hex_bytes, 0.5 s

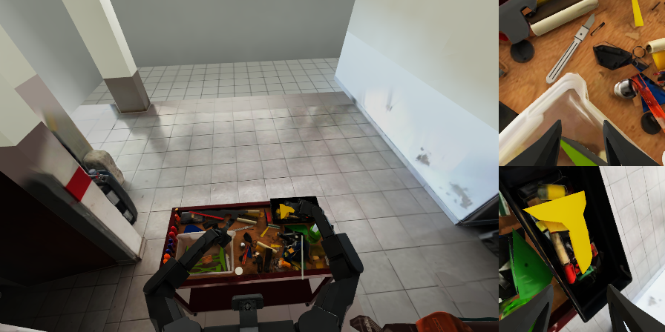R 270 1078 682, -2 85 53, 35 -49 80, 52. L -150 1174 555, 39 84 38, 72 -2 -70, 40. Camera 1264, -2 72 70, 100 2 0

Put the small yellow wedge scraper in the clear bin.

800800800800800800792B9FAEFBE187C65473FADA
